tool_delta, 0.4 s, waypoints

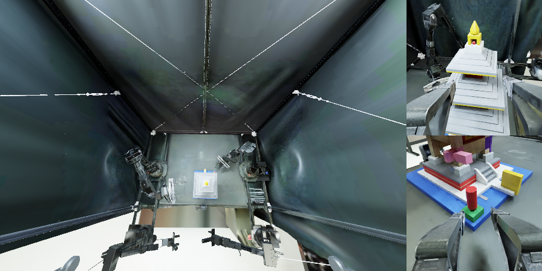R 151 1181 193, -72 17 -67, -68 1 73, 30. L -104 852 15, 98 4 18, 18 -4 -98, 60. Camera 1234, 1 90 43, 100 -1 0

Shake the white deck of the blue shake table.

R515524497518496483501 L500500500500500500500
